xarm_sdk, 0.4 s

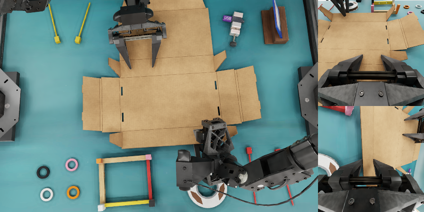R -96 -93 32, 45 36 -81, 87 2 49, 30. L 117 49 16, -85 -8 -52, -9 100 -2, 56. Camera -166 4 766, 21 0 -98, -2 -100 0
right.set_servo_cartesian([-96.4, -93.3, 32.2, 148.7, -17.7, 101.8])
right.set_gripper_position(406)
left.set_servo_cartesian([117.2, 49.2, 15.6, -178.1, -58.6, -176.7])
left.set_gripper_position(746)

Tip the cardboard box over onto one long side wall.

right.set_servo_cartesian([-86.1, -94.6, 29.9, 148.2, -16.9, 101.0])
right.set_gripper_position(400)
left.set_servo_cartesian([115.1, 51.0, 9.7, -179.7, -58.1, -175.9])
left.set_gripper_position(742)
